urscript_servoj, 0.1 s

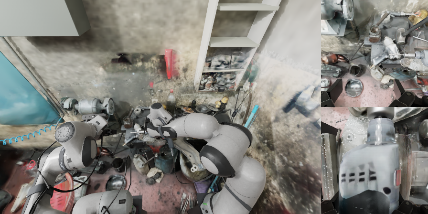R joints 35 16 2 -117 -1 133 -51, 471 52 167, 0 0 -100, 100 -3 0, 83. L joints 5 -64 6 -161 1 126 7, 351 362 414, 50 0 -87, 2 -100 2, 88. Camera -57 32 1088, 67 0 -74, -3 -100 -2
servoj([0.6137, 0.2828, 0.0317, -2.0413, -0.0155, 2.3187, -0.8951]) # right
rq_move(15) # right
servoj([0.0926, -1.1197, 0.1062, -2.8116, 0.0110, 2.2076, 0.1246]) # left
rq_move(1) # left

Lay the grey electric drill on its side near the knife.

servoj([0.6123, 0.2442, 0.0332, -2.0258, -0.0137, 2.2657, -0.8965]) # right
rq_move(132) # right
